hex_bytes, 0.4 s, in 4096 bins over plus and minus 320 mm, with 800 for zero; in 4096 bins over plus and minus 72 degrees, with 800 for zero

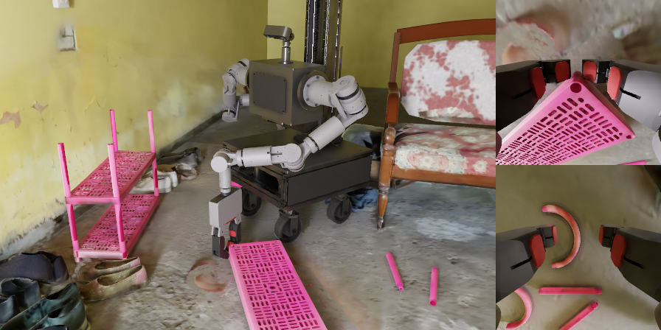R 289 939 2555, 26 96 6, 25 -1 -97, 106. L -87 1008 1629, 1 100 -1, 57 0 82, 3. Camera 1042, 0 34 94, 100 0 0

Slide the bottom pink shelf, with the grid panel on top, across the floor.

80080080080080080000D8948098008017FC7EFFFF
